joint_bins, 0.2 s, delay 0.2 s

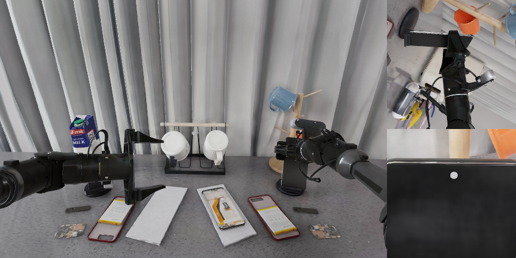R joints 1 127 -113 -20 28 27, 623 -332 129, 82 -17 -55, -21 -98 -3, 93. L joints -7 107 -82 -88 53 -13, 462 81 192, 48 -84 -24, 50 4 87, 99. Camera 5 -8 476, 92 0 -39, 0 -100 0

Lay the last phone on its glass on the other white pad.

128 129 128 128 128 128 236 128 128 128 128 128 128 253
